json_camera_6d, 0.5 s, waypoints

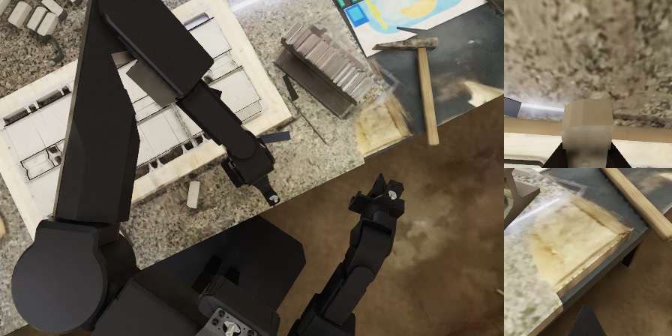R 298 25 788, 32 -76 57, 94 33 -9, 0. L -18 -18 802, -12 -8 99, -83 56 -6, 22. Camera 864, 0 -11 -99
{"right": {"position": [0.298, 0.025, 0.788], "rotation": [0.123, -0.563, -0.817, 0.939, 0.333, -0.088], "gripper": 0.000}, "left": {"position": [-0.018, -0.018, 0.802], "rotation": [0.550, 0.825, 0.128, -0.827, 0.560, -0.056], "gripper": 0.022}}

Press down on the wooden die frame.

{"right": {"position": [0.183, -0.058, 0.790], "rotation": [-0.156, -0.692, -0.705, 0.985, -0.167, -0.054], "gripper": 0.000}, "left": {"position": [-0.058, -0.058, 0.811], "rotation": [-0.223, 0.970, 0.097, -0.974, -0.226, 0.019], "gripper": 0.011}}
